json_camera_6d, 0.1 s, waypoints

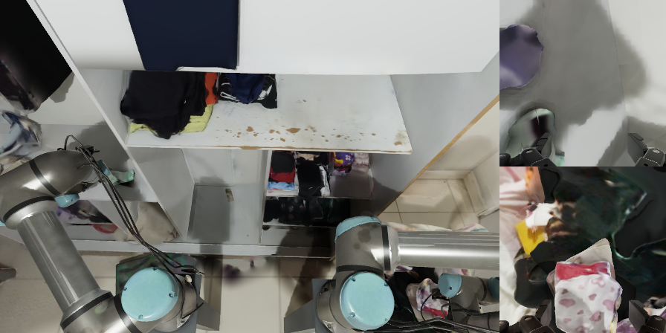R 780 539 1172, -1 51 86, -93 -31 17, 88. L -725 -32 1388, 21 -18 96, 24 -94 -23, 88. Camera 842, 0 -51 -86
{"right": {"position": [0.780, 0.539, 1.172], "rotation": [-0.356, 0.802, -0.480, -0.934, -0.312, 0.173], "gripper": 0.088}, "left": {"position": [-0.725, -0.032, 1.388], "rotation": [-0.947, -0.280, 0.158, 0.241, -0.944, -0.227], "gripper": 0.088}}

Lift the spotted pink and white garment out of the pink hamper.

{"right": {"position": [0.780, 0.548, 1.187], "rotation": [-0.358, 0.801, -0.480, -0.934, -0.312, 0.176], "gripper": 0.088}, "left": {"position": [-0.725, -0.032, 1.388], "rotation": [-0.948, -0.275, 0.162, 0.236, -0.945, -0.226], "gripper": 0.088}}
